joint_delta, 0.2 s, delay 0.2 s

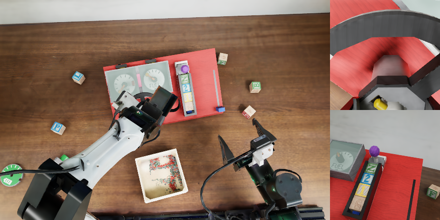R joints 8 0 1 -4 -14 -3, 233 -175 189, 92 38 -4, 39 -92 9, 99. L joints -38 95 61 -35 -22 -86, 330 78 91, 48 9 -87, 73 -59 34, 45. Camera 34 36 895, 36 -2 -93, -4 -100 1

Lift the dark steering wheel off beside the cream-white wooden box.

L484473527435492485455
